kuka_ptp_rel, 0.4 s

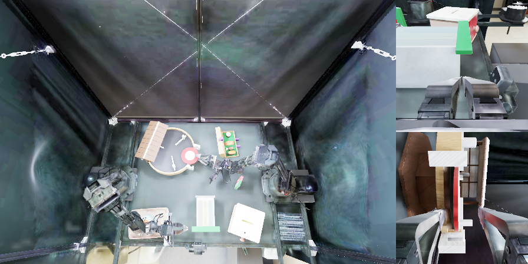R joints -19 30 45 -5 -76 -88, 142 10 101, 24 97 0, 0 0 100, 42. L joints -51 21 40 -66 -55 29, -234 66 87, 2 -94 -34, -100 -2 0, 0. Camera -221 -1 1245, 42 1 -91, 1 -100 0

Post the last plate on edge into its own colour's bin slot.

R: PTP_REL {A1 0.12, A2 0.32, A3 -0.69, A4 0.13, A5 0.37, A6 -0.01}
R: GRIP(42.0)
